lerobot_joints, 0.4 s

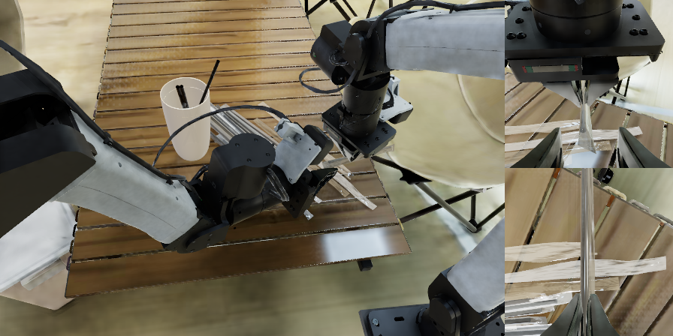R joints 20 96 66 -59 12 80, 287 -239 81, 8 -18 -98, -86 -51 2, 7. L joints -64 117 52 53 -3 -1, 242 -168 113, 47 -86 -21, -88 -48 1, 37. Camera -88 -1 563, 59 -10 -80, -10 -99 5
{"right_j1.pos": 20.2, "right_j2.pos": 96.2, "right_j3.pos": 66.3, "right_j4.pos": -59.3, "right_j5.pos": 11.5, "right_j6.pos": 79.6, "right_grip.pos": 7, "left_j1.pos": -64.0, "left_j2.pos": 117.2, "left_j3.pos": 52.3, "left_j4.pos": 52.7, "left_j5.pos": -2.6, "left_j6.pos": -1.1, "left_grip.pos": 38}

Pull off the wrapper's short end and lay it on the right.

{"right_j1.pos": 19.8, "right_j2.pos": 95.0, "right_j3.pos": 66.3, "right_j4.pos": -60.7, "right_j5.pos": 10.9, "right_j6.pos": 79.6, "right_grip.pos": 3, "left_j1.pos": -63.8, "left_j2.pos": 121.0, "left_j3.pos": 56.2, "left_j4.pos": 53.7, "left_j5.pos": -3.5, "left_j6.pos": -0.7, "left_grip.pos": 38}
